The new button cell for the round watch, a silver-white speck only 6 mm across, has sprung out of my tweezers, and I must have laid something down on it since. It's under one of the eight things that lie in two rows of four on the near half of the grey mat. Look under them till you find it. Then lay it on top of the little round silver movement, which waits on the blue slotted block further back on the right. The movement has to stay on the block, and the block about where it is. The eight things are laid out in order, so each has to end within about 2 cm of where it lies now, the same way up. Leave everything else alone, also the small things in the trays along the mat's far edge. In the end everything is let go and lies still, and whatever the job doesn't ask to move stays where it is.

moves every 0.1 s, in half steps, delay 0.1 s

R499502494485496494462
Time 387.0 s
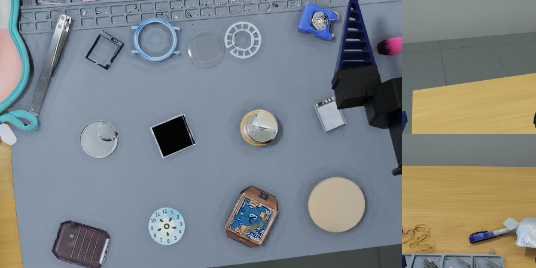C586 R559652281486526595599498515104e582644151 L448626306512529595599497488104e438647192

R496502487468494491462
R493490485465492488475
R493490481465492488494
R495492481465492488500
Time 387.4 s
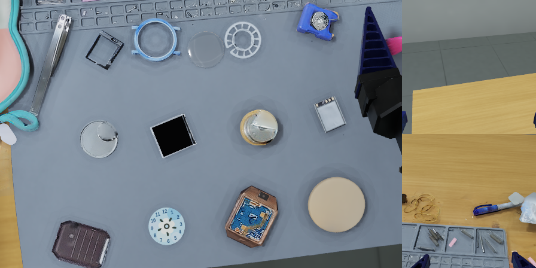C586 R558655277484549586598496520066e589643163 L448626306512529595599497488104e438647192

R493494481468492489500
R495498483468492489500
R495502481465492488500
R497504480463492488500
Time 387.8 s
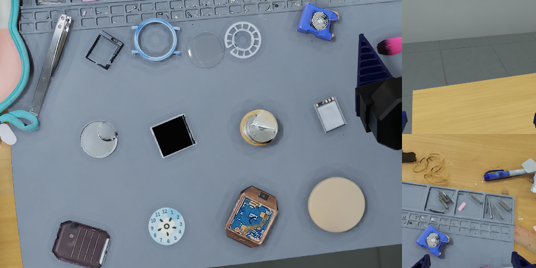C586 R557655272485571569596494528066e594639182 L448626306512529595599497488104e438647192

R495506481463492488500e529446590
R497510480463494488500e546424583
R499514480465492486500
R498518478463492486500
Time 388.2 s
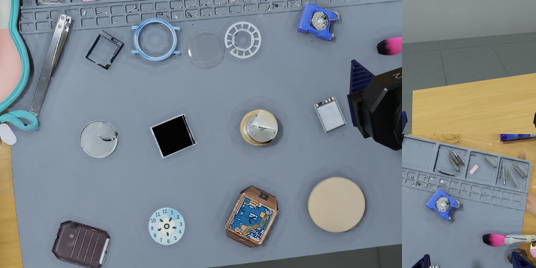C586 R556658267488588546594495534066e600628200 L448626306512529595599497488104e438647192

R498520478463492486500e521418563
R501520482465494488500
R499520484472494490500
R500516486476496492500e493462534
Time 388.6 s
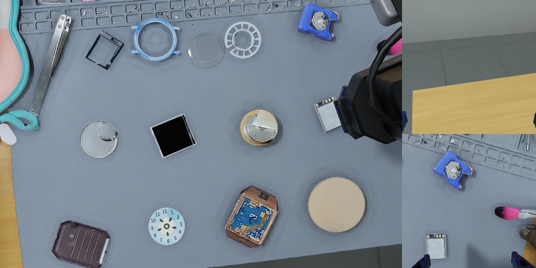C586 R555662262493597521591497541066e602615212 L448626306512529595599497488104e438647192

R500514490483498493500e496464527
R501510494487498494500
R501512492485498496500
R498512490485498496500
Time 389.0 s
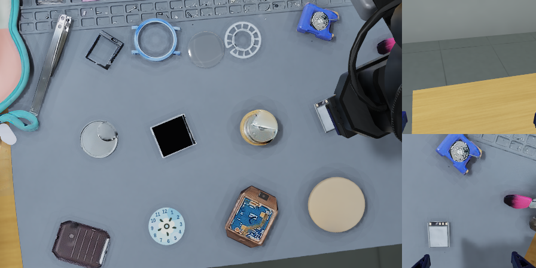C586 R555665259498600508590499543066e601609217 L448626306512529595599497488104e438647192

R498512490487498494500e495468521
R497508492489496496500e501462520
R504502501
hold
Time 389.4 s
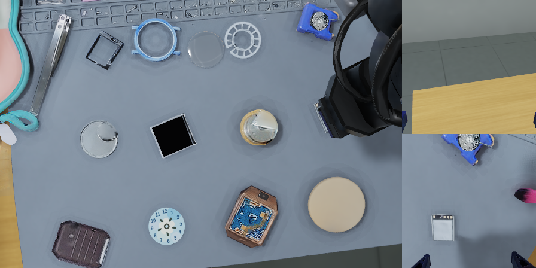C586 R554667257500600500589500545066e599605221 L448626306512529595599497488104e438647192

hold
hold
hold
R491506495500504500473
R482512487500510500473
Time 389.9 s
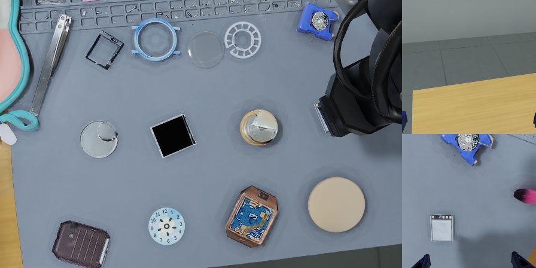C586 R554667257500600500590500544060e599605221 L448626306512529595599497488104e438647192

R470530479500510500484
R465548473500508500500e496500503
R477546482e505486503
R497534494
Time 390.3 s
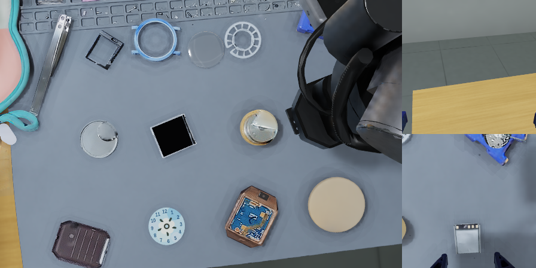C586 R548674254500600500592500538039e598606221 L448626306512529595599497488104e438647192

R502524500
R502520498
R500516498e505484503
R500512498e505478505
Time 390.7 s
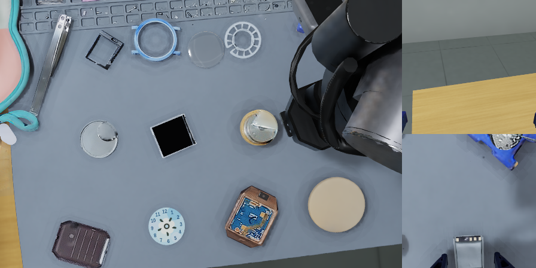C586 R548678253500600500592500538039e598606221 L448626306512529595599497488104e438647192

R502504502500500500475
R502504500500500500475
R504504497500500500485
R502504498500500500492
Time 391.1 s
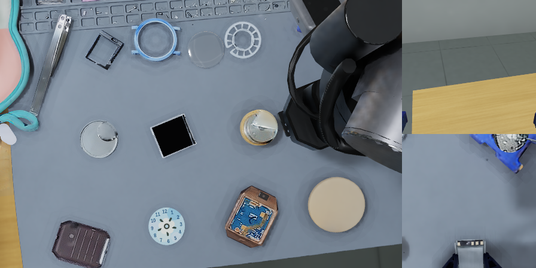C586 R548679254500600500592500538022e599603222 L448626306512529595599497488104e438647192

R502504498500500498492
R502502498500500498492
R502492498
R502482498
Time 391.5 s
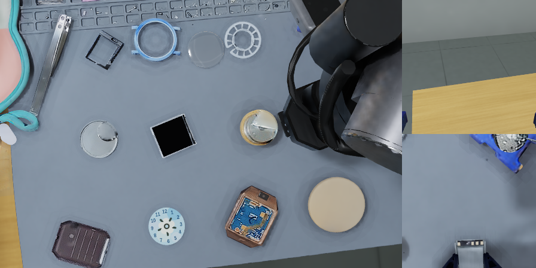C586 R548679254500600500592500538022e599603222 L448626306512529595599497488104e438647192

R507464481
R515450467
R508466476e523464494
R501488492e508476501
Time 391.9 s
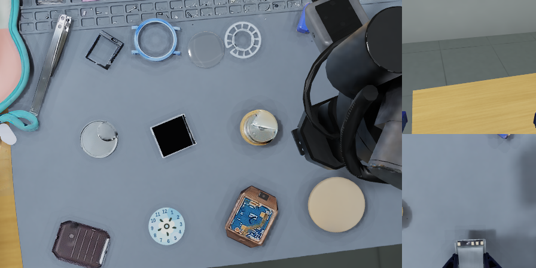C586 R550672249500600500593500538022e602600221 L448626306512529595599497488104e438647192

R498496502
hold
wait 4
R491516518
R484532537
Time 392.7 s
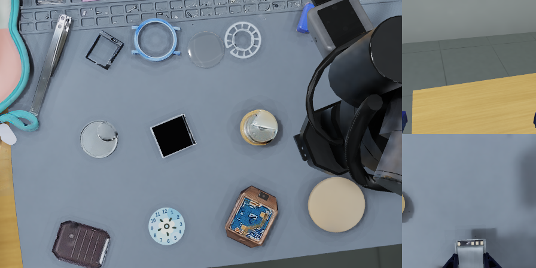C586 R550672250500600500592500538022e602597221 L448626306512529595599497488104e438647192

R490534526
R499524508
R500518498
R499514496e500492502
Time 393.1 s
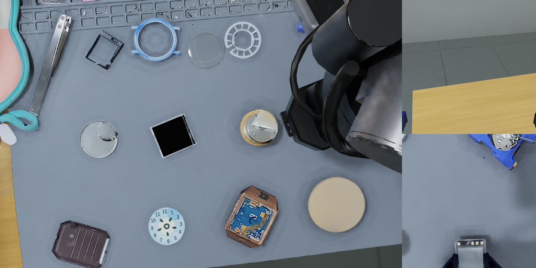C586 R548677254500600500592500538022e599600223 L448626306512529595599497488104e438647192

R500508498498500500515e502490502
R504502501500500500515
R502502502500502500511
R502502500
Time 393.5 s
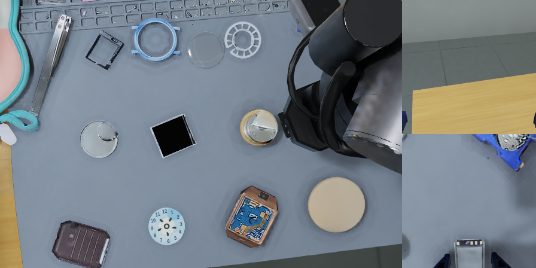C586 R548678254500600500592500538035e599599223 L448626306512529595599497488104e438647192

hold
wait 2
R502482498
R502464500
R482454501502504500514
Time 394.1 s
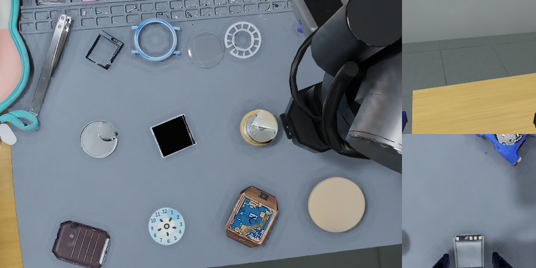C586 R548677253500600499593500538036e599598223 L448626306512529595599497488104e438647192

R463456496502508500514
R448472490500508502508
R450486492500508502500e469484523
R456494491e471482521
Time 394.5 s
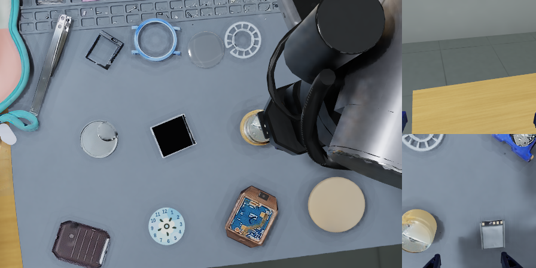C586 R541670252500600500595501531050e596596226 L448626306512529595599497488104e438647192

R477496498502502498500
R481498497
R479498497500504500500
R477498498
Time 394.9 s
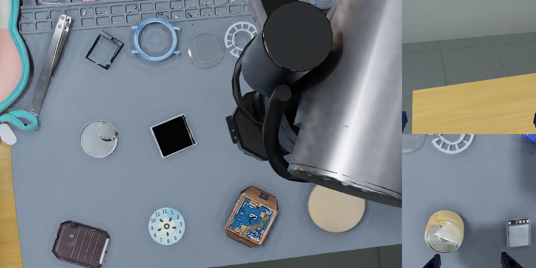C586 R535669251500600500596500529050e592594229 L448626306512529595599497488104e438647192

R484498499e488484510
R486498498500502500500e489480510
R488496500
R488498498500504500500
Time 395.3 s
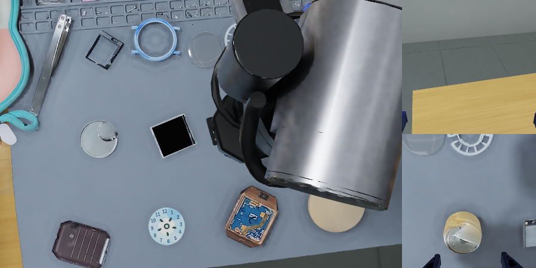C586 R532669250500600500596501527050e589593231 L448626306512529595599497488104e438647192

R485498496
R492498499
hold
hold
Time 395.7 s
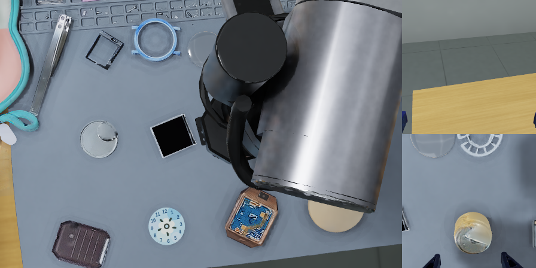C586 R529669250499600500597501526050e588593231 L448626306512529595599497488104e438647192

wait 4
R502520500
R504542501
R504544497
R502532498
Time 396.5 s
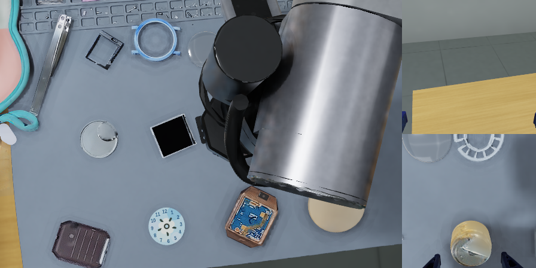C586 R530673250500600500597500526050e588594231 L448626306512529595599497488104e438647192

R500520500
R500516500
R500508500500500498475
R500504498500500498475
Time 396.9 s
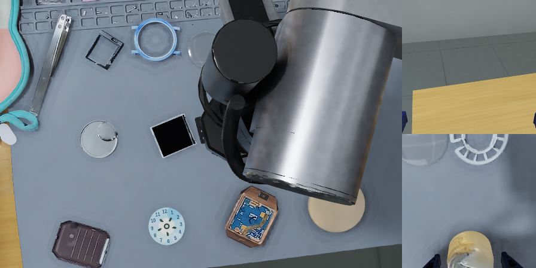C586 R530677250500600500597500526044e587596231 L448626306512529595599497488104e438647192

R500500500500500500486
R500500502502500500491
R500500502502500500491
R500500500500500500491
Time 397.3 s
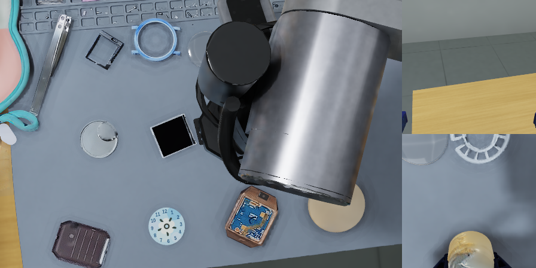C586 R530677250500600500597500526035e587597231 L448626306512529595599497488104e438647192

R500490500
R500480500
R505464483
R510454464
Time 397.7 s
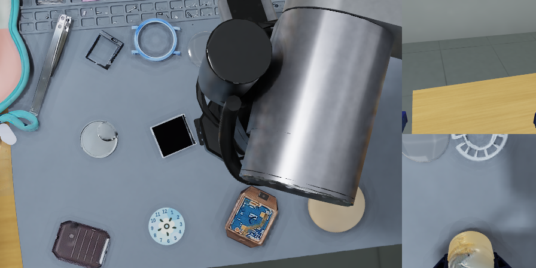C586 R530675249501600499597500526035e587596231 L448626306512529595599497488104e438647192

R506470475
R501490494
hold
hold
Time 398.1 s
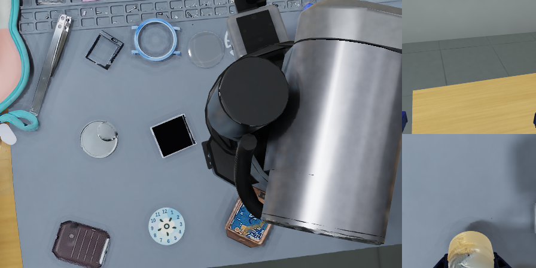C586 R531670245500600499597500526035e590593230 L448626306512529595599497488104e438647192

hold
R495516521
R489534540
R492534526
R499528504
R500518498
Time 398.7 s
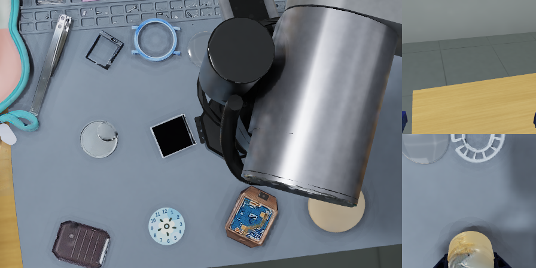C586 R530675250501600500597499526035e587595231 L448626306512529595599497488104e438647192

R498514498
R498508500500500502514
R500504498500500502514
R500502500500500500510
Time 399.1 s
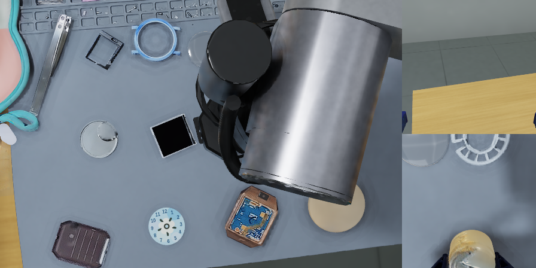C586 R530677250500600500597500526042e587597231 L448626306512529595599497488104e438647192

hold
hold
hold
hold
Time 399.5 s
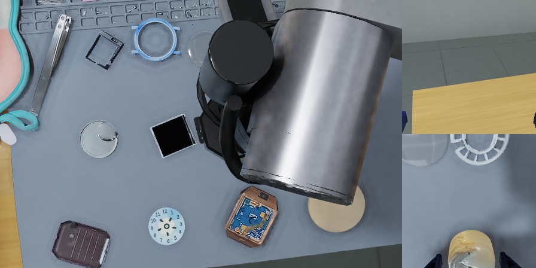C586 R530677250500600500597500526047e587596231 L448626306512529595599497488104e438647192

R500476498
R502450498
R480456501502494502500
R459476499502490502500
R444492493500488500500
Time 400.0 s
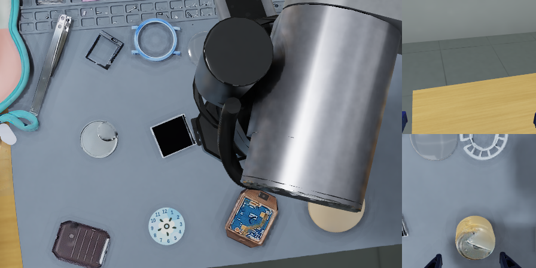C586 R527671250500600500596500528047e586594232 L448626306512529595599497488104e438647192

R446496495500490500500
R455498495500492500500
R478498500
R482500499e479484508
